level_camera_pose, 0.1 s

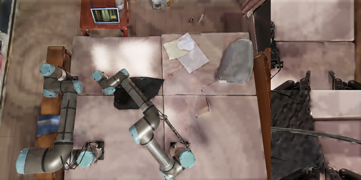R -204 1372 284, 18 98 1, -98 18 -1, 10. L -452 1164 263, 16 99 0, -99 16 0, 40. Camera 1387, 1 99 16, 100 -1 0
R449843321518598501402518499010 L387791316516599500401516500040

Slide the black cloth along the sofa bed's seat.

R449843321518598501402518499040
